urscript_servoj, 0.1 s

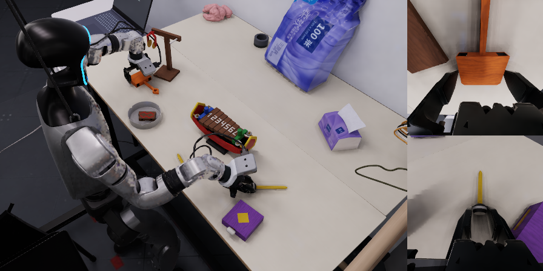R joints -27 -11 -15 -2 30 60 -33, 378 -250 16, 69 -32 -65, -42 -91 0, 24. L joints -59 66 -71 58 -3 -9 -72, 278 388 15, -3 9 -100, -97 -24 1, 82. Camera -8 -657 851, 32 58 -75, 88 -48 0
servoj([-0.4648, -0.1927, -0.2661, -0.0306, 0.5179, 1.0543, -0.5714]) # right
rq_move(180) # right
servoj([-1.0280, 1.1561, -1.2437, 1.0077, -0.0538, -0.1620, -1.2527]) # left
rq_move(4) # left

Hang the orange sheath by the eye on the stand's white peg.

servoj([-0.4648, -0.1918, -0.2667, -0.0307, 0.5176, 1.0536, -0.5720]) # right
rq_move(215) # right
servoj([-1.0280, 1.1560, -1.2451, 1.0085, -0.0538, -0.1621, -1.2527]) # left
rq_move(8) # left
